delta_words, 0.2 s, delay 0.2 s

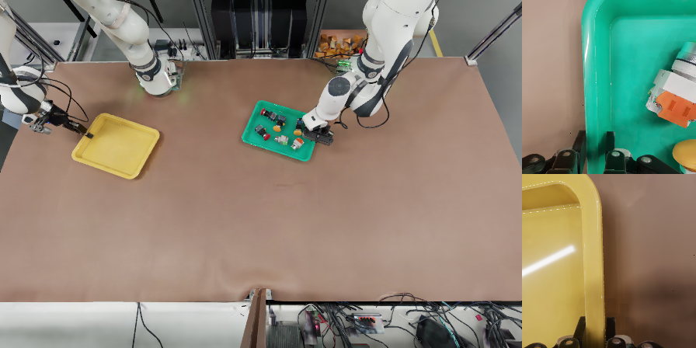R -842 900 526, 31 94 -12, -89 34 30, 15. L 237 912 501, -1 100 0, -93 -1 35, 16. Camera 939, -2 94 34, 100 2 0

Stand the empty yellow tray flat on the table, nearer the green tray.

R right 85 up 5 near 20 ccw 2 tipright 1 close 15 L right 3 down 1 away 5 tipaway 0 close 15
